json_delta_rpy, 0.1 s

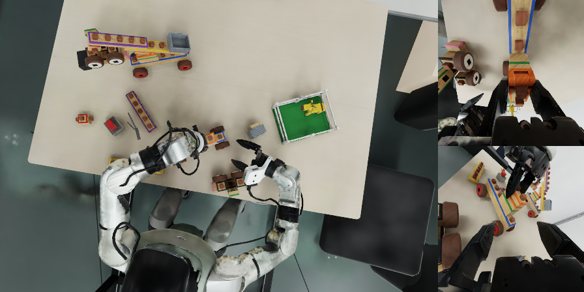R 320 -97 134, 22 92 -33, 78 3 62, 71. L 325 15 121, 15 -20 -97, 83 55 1, 31. Camera 268 -50 935, 7 1 -100, 25 -97 0

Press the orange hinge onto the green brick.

{"right": {"grip": 0.88}, "left": {"grip": 0.00}}
